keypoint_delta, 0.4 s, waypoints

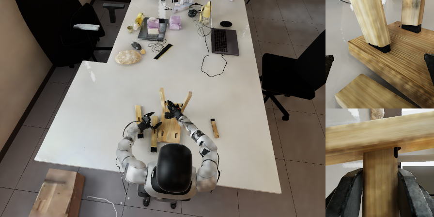R 59 927 595, -52 14 84, 1 -99 17, 25. L -9 1004 536, 79 10 60, 60 0 -80, 77. Camera 1057, 2 86 52, 100 -3 0

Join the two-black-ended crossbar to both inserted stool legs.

R502518494502497497500548492 L500500500502500497497500504
